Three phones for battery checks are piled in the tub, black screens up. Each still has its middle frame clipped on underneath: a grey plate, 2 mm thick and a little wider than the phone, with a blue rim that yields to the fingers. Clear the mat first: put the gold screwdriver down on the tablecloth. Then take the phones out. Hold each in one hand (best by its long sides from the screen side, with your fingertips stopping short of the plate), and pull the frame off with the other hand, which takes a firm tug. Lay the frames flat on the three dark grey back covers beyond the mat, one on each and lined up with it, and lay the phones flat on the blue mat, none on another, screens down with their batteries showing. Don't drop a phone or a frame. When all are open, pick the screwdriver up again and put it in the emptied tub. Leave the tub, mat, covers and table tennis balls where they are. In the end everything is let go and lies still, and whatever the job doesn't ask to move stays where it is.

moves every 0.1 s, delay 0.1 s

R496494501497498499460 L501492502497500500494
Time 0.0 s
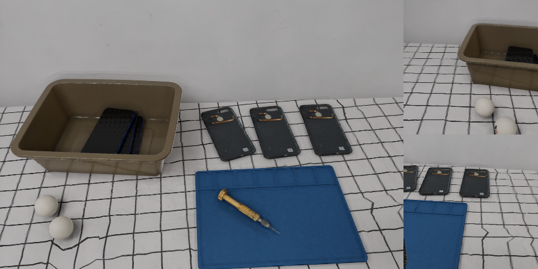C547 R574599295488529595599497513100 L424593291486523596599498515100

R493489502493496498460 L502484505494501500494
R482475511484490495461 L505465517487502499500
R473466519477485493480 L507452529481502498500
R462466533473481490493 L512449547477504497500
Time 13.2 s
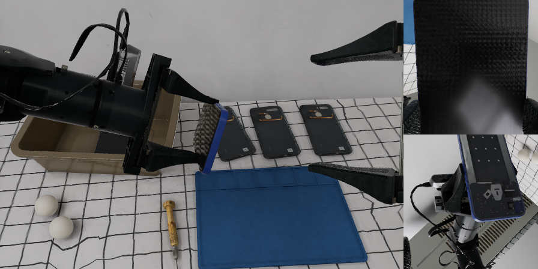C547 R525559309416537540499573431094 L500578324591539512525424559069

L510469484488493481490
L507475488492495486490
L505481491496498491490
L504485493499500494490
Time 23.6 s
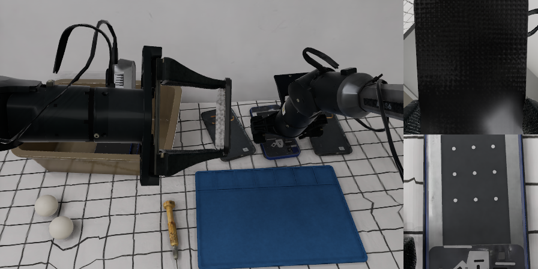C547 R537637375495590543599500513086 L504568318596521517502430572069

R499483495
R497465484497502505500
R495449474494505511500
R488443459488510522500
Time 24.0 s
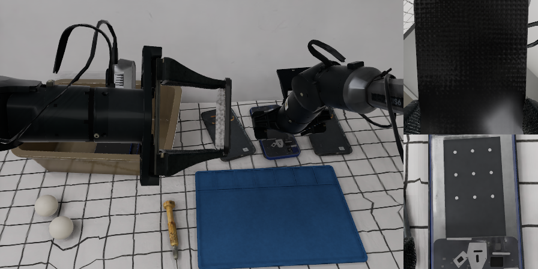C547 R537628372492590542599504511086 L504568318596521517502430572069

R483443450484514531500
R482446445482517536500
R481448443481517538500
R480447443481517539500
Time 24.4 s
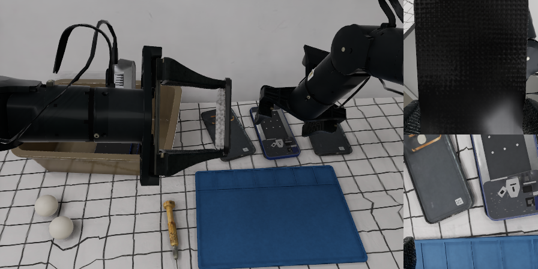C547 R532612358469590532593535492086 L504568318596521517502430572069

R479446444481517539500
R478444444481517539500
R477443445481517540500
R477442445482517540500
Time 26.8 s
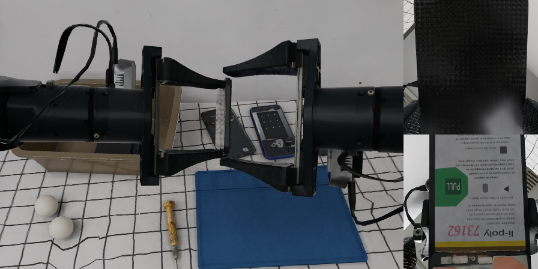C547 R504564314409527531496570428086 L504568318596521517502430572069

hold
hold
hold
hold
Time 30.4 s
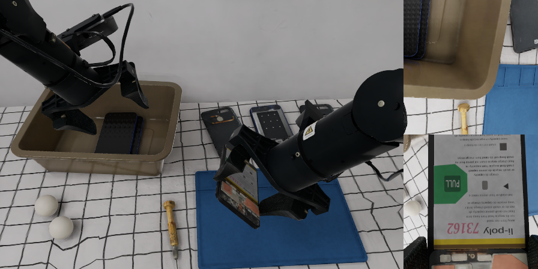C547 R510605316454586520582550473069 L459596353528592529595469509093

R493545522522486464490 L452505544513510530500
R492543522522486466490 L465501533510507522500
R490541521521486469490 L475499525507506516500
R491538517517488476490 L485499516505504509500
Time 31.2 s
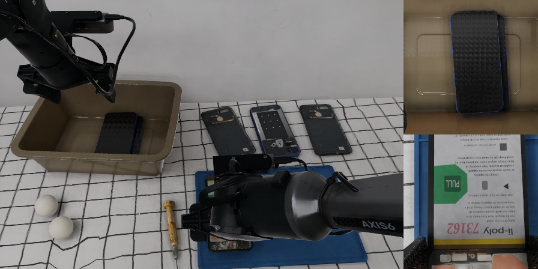C547 R508635322501591542600497504069 L445598364504593537600497496093

R495514505503498502490 L497500506502500502500
R496508504502499502490 L498500505
R497504503 L499500503
R497501503
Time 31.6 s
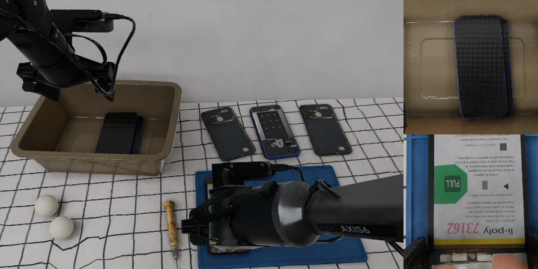C547 R508638323500590543600498504069 L444598365503592538600499495093

R497501502
R497501502
R497501502
R498501502
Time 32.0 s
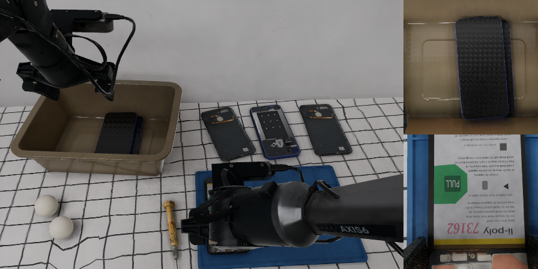C547 R507638323500590543600498504069 L444598365503592538600499495093

hold
hold
hold
hold
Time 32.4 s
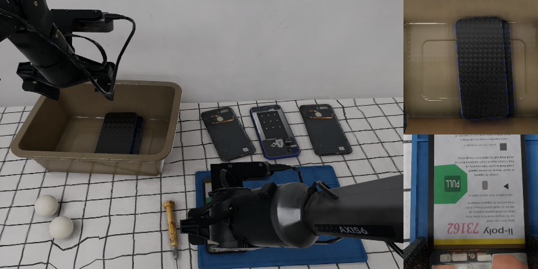C547 R507638323499590544600499505069 L444598365503592538600499495093

R500500500500500500516 L501506502
R500500500500500500516 L501512504498499500500
R500492499500500500512 L504530508495498500500
R501485497 L506545511493497501500
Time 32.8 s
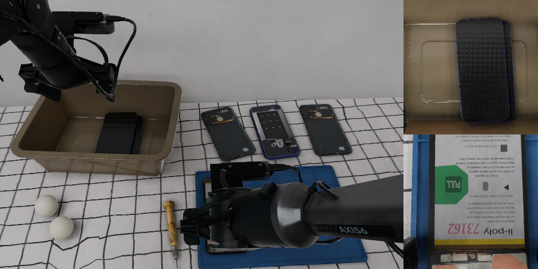C547 R507638323499590544600499506084 L444602367502593537600499496093

R502465493499501503500 L508557514491497501500
R503448491498503505500 L512562515491497501500
R509440488494508513500 L511556513492497500500
R513441487491512521500 L510548511494497500500
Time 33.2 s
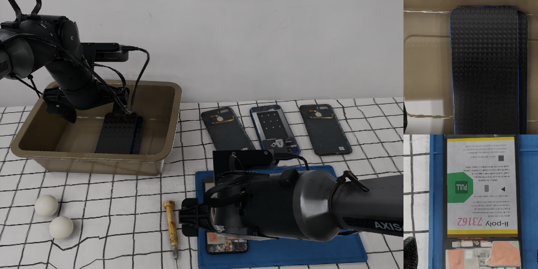C547 R506625321492590543600507504084 L446622372500596527600500501093

R513451489490513523500 L508535506496498500500
R513463490490511521500 L506527503
R508477491492507515500 L505518501
R504484494495505511500 L504514500
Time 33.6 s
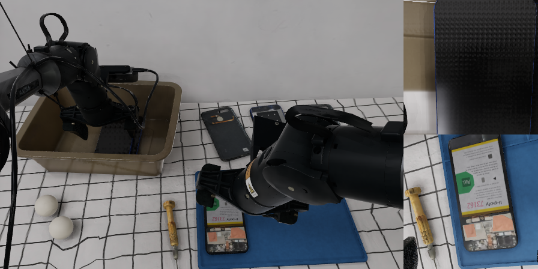C547 R511611318477591535595529488084 L447633374499597524600500503093

R501491496498502507500 L504509498
R500494498499501504500 L503507496
R500496499 L503505495
R499496500 L503504495
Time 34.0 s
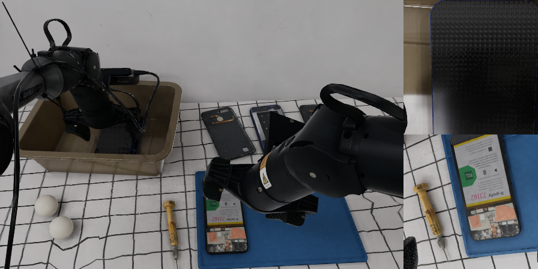C547 R511610317474590534594532486084 L447634374500597525600500503093

R500496500 L503504495
R500496500 L503504495
R500496500 L503503496
R500498500 L502502497
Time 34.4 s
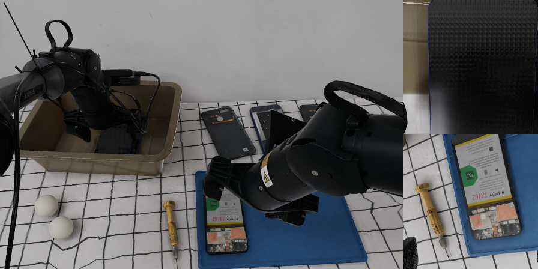C547 R511609317473590534593533485084 L447634374500597524600500503093

L500501498
hold
hold
hold
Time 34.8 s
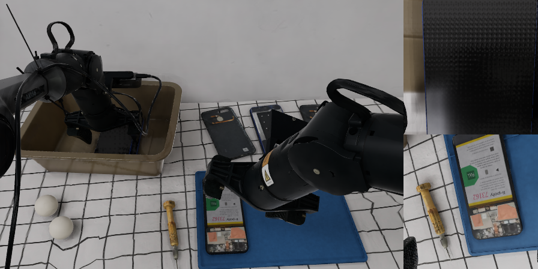C547 R511609317473590534593534485084 L448635373499597523600500503093

hold
R500500500500500500510 L502499500500501500460
R500500500500500500510 L504499500500501500460
R500497500500501502505 L504499500500501500460
R501494499499502504500 L503499500500501500460
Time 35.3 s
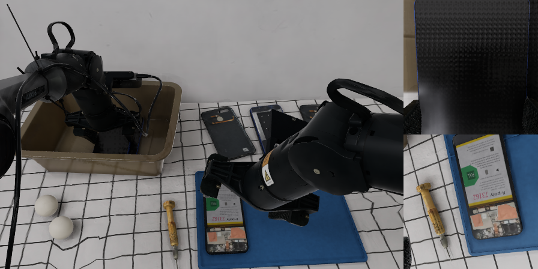C547 R511609317472590534593534485093 L448635373499597523600500502069

R503489498497504508500 L503491500500501500460
R504485497496505511500 L503482501500501500460
R505479495494507516500 L503458500501501500490
R505473494492509520500 L503435502505501500490
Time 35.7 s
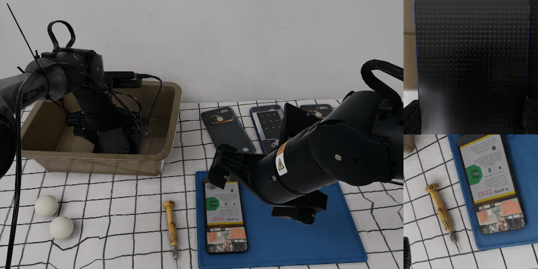C547 R513604317466588532589542480093 L448634372499598521600500502069

R506469494491510523500 L508416497508500497490
R507467493490511524500 L512408492510500494490
R508467490489510524500 L532428474503498483490
R508467488488510524500 L551450460496496474490
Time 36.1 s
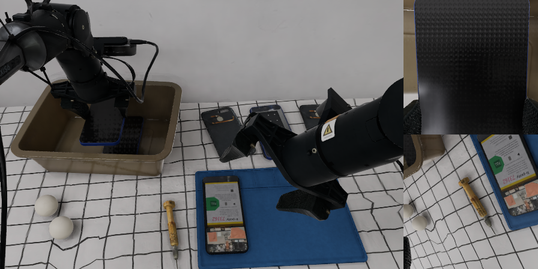C547 R516592316445578530568563462093 L451608369503596527600496502069

R507467488488510525500 L565470448489494466490
R507467489488510525500 L570480442485494463490
R507467489489510525500 L569477441483492461490
R506466489489509525500 L568470442483491461490
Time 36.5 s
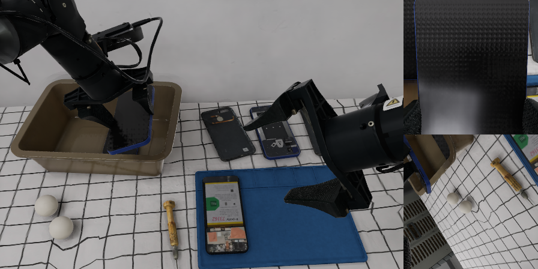C547 R519580314429564531542573446093 L471602352537592514591461514069

R506465489489509525500 L565460444483489460490
R506465489489509526500 L562453445482488459490
R503468489489507525500 L555447449481485458490
R500471491489506524500 L550443454480484458490
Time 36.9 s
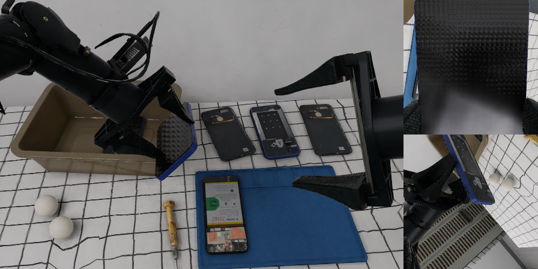C547 R522568312419546536513575435093 L491592332571570505564433538069

R489480496491502520500 L540442462480483459490
R481488499493499517500 L531441468480483461490
R475497502496496513500 L520448477484484467490
R472505505497494509500 L513454484486486472490
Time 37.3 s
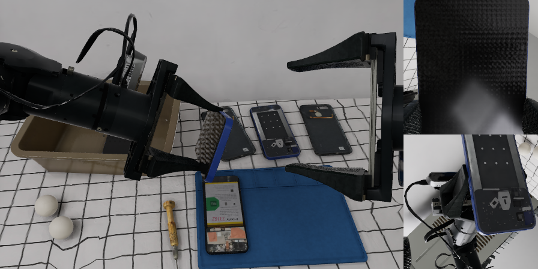C547 R519562312413532536498572430093 L501579322590542508529427562069

R471508506498495506500 L508465491491490479490
R471507506498496504500 L505472495494493484490
R474504505498498502500 L503479498498496489490
R477501504 L502483499500498493490
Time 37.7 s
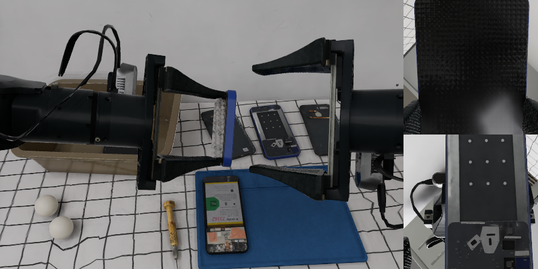C547 R510565313409527531497570429093 L503571318596524516505431572069

R482499502 L502486499501499495490
R487499502 L502487499501500496490
R491500502 L502488500501500496490
R494500502 L502487500502500496490
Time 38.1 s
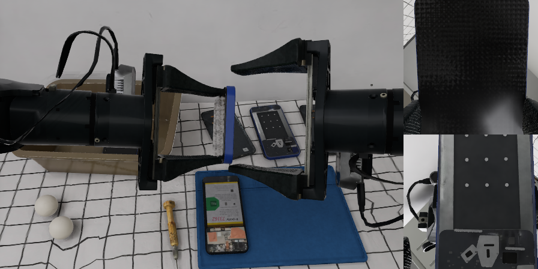C547 R506564313409527531497571429093 L503570318596523517504432573069

R495500502 L502489499502500497490
R496500502 L502491499502501498490
R496500502 L501495499
R496501502 L501497500
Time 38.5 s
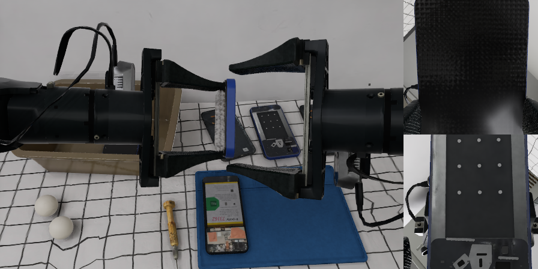C547 R506564313409527531497571429093 L504568318596521517502431572069

R496500501 L500498500
R497500500
hold
hold
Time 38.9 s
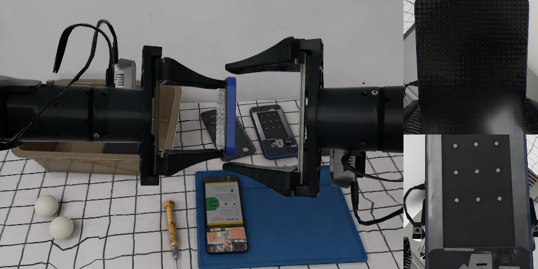C547 R505564314409527531497570428093 L504568318596520517502430572069

hold
hold
R500499498501500500460
R500498497502500500460
R501499498501500499460
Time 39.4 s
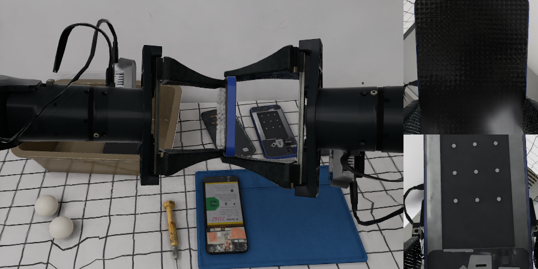C547 R505564314409527531497570428076 L504568318596520517503430571069

R501499498501500499460
R507499498501500500460
R514500498502500499460
R523501497
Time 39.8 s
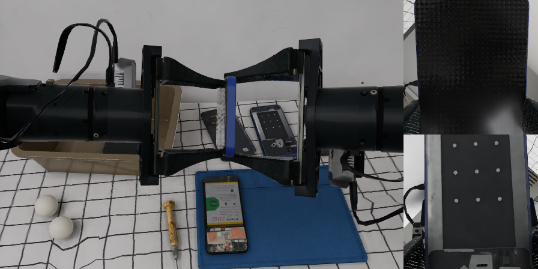C547 R505564314408527530497570428074 L504567318597520516503430571069

R532503498502499498490
R536518513508495488490 L498502502
R537533528514492479490 L496504505500497501490
R529544536518484471490 L499504502
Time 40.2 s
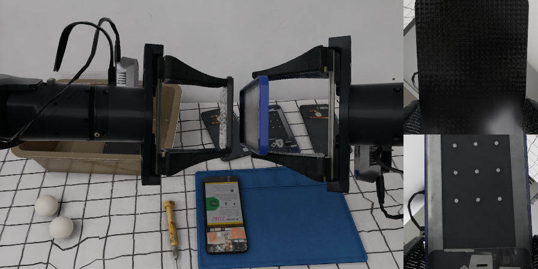C547 R514566316409530529502572431074 L504567318597519516502430571069

R523549540520480467490 L500503499
R519552544521479464490 L501502498
R516553545521479464490 L501501498
R511553546522479463490 L501501498
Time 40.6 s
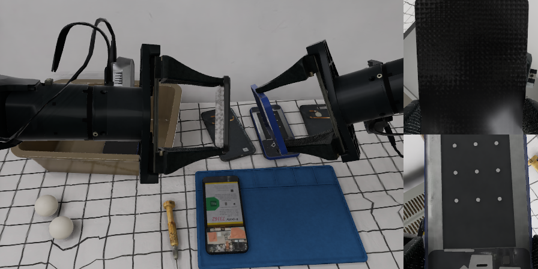C547 R520582331419555521541577452074 L503567318596520518502430571069

R506553548522479463490 L501500498
R500552550523479463490
R497551552523480464490
R492549553524480464490
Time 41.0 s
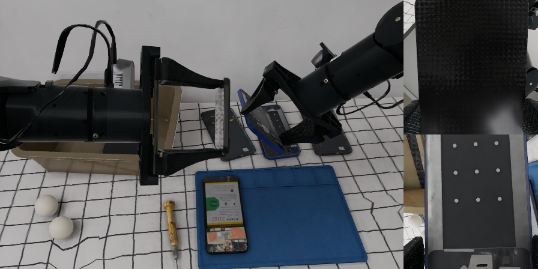C547 R520602349445581519581558487074 L503568318596520517502430572069

R490548554524480464490
R488545554524481465490
R488543553523481466490
R490539545520485472490
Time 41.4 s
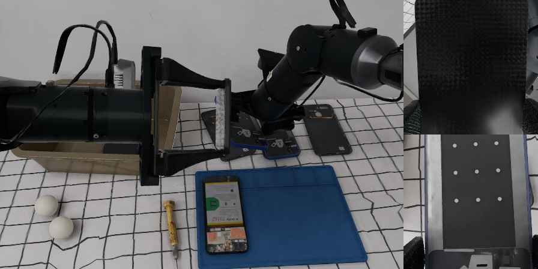C547 R515620365473592530596522518074 L504568318596520517502430572069

R493536538516488478490
R497530527511493487490
R499524519507496494490
R502516513505499498490
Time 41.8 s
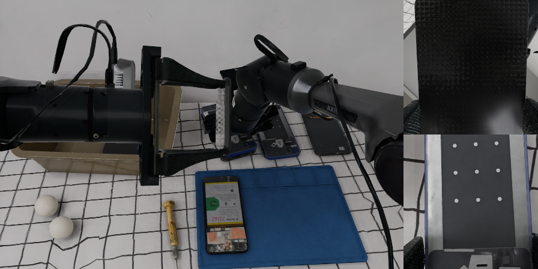C547 R512633372486592537595502531074 L504568318596520517502430572069

R501510511505499500490
R501502509504500500490
R502498507504500500490
R503497506503500499490
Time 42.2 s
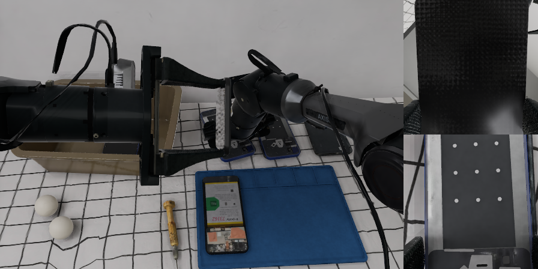C547 R512638374487591538595501531074 L504568318596520517502430572069

R502496506503499500490
R502496505503499500490
R502495505503499500490
R502496504
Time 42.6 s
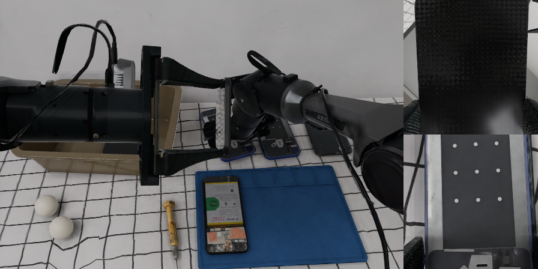C547 R512637374487591539595501531074 L504568318596520517502430572069

R503497503
R503498501
R502498500
R500497500
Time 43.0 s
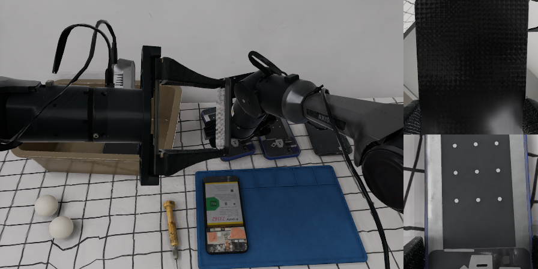C547 R512638375487591540595500531074 L504568318596520517502430572069

R499496501
R499497501
R499498501
R499498501
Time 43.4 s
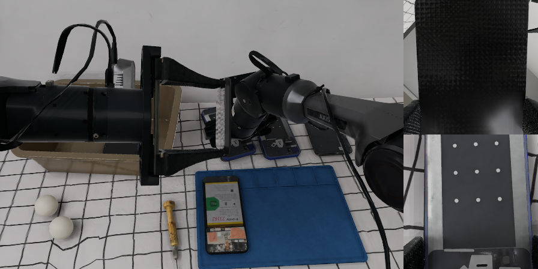C547 R512637375487590540595500531074 L504568318596520517502430572069

R499498501
hold
hold
hold
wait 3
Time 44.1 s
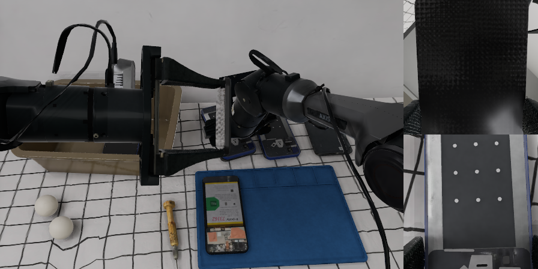C547 R512637375486590541595500531074 L504568318596520517502430572069

hold
R500501499500500499514
R501501499499500499513
R500501499499500500510
R500501498
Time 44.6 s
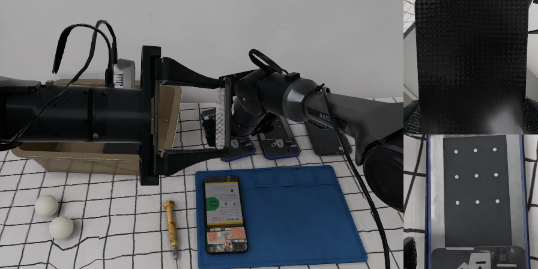C547 R512636376487590541595500532085 L504568318596520517502430572069

R500502498
R500503498
R500494496
R500486494
R504467482497504506500
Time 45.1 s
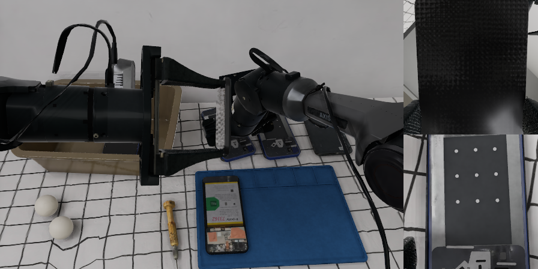C547 R512635375487590541595500532085 L504568318596520517502430572069

R507452471493507511500
R512447459487513522500
R518448452483518530500
R521451448480521534500
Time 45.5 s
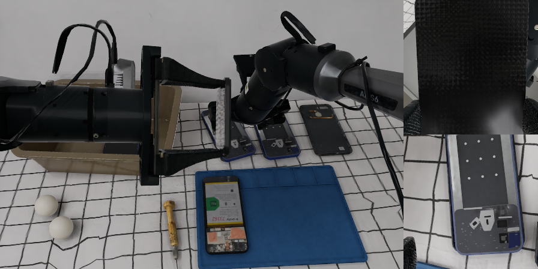C547 R516617364473590533596522519085 L504568318596520517502430572069

R520452447478522535500
R515452447478521536500
R511451447479521537500
R505451447479521537500
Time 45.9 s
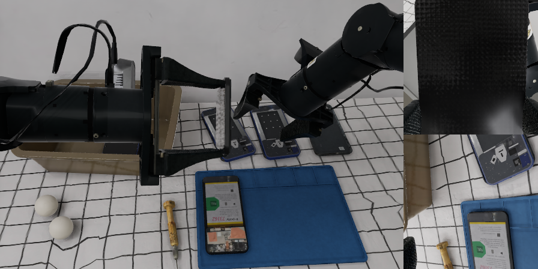C547 R522599346445580523580558485085 L504568318596520517502430572069

R501450447479521537500
R494449447478521537500
R490449447478521537500
R486449449478521537500
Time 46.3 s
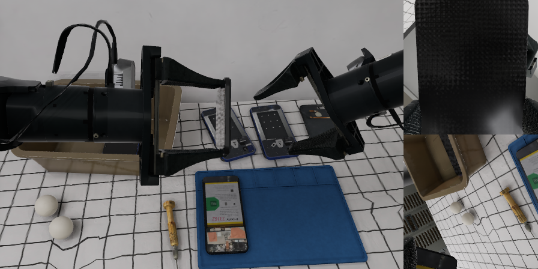C547 R522581329422558524544577454085 L504568318596520517502430572069

R484450451478521536500
R477459461480517531500
R471467471484513526500
R468482487490508517500
